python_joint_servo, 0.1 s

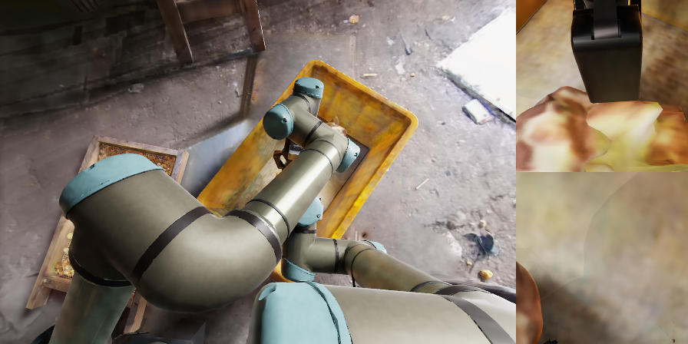R joints 89 -52 133 -179 -84 276, 453 -74 140, 12 10 -99, -99 11 -11, 60. L joints 54 -32 67 -95 -105 -24, 555 -91 168, -54 8 -84, 13 99 1, 31. Camera 353 -44 967, 25 8 -96, 7 -100 -6
right.servo_j([1.551, -0.906, 2.326, -3.124, -1.464, 4.826])
right.gripper.move(0.060)
left.servo_j([0.947, -0.553, 1.163, -1.666, -1.835, -0.418])
left.gripper.move(0.031)

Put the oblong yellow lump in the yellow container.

right.servo_j([1.553, -0.902, 2.320, -3.125, -1.473, 4.834])
left.servo_j([0.946, -0.544, 1.157, -1.661, -1.836, -0.412])
left.gripper.move(0.030)
